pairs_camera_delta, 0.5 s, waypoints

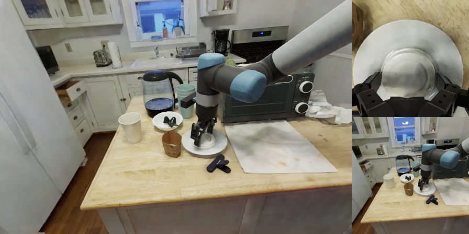R 107 81 614, 2 85 52, 64 -42 65, 85. Camera 405, -7 -87 -49

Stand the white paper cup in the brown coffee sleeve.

position x=-16 y=-51 z=-28 rotation rx=+2.1 ry=+0.2 rz=+1.8 grip=+1
